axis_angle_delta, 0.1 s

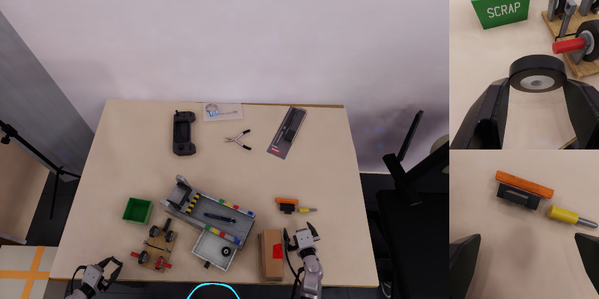R 336 -270 42, 89 18 -41, 27 -95 17, 82. L 176 367 52, 79 -41 -46, -48 -88 -2, 45. Camera 67 -24 1099, 48 3 -88, 5 -100 -1

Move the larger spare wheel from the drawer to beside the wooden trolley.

left position: -1.0 0.1 -0.7; rotation: -0.19 0.98 0.01 2.5; gripper: 0.0
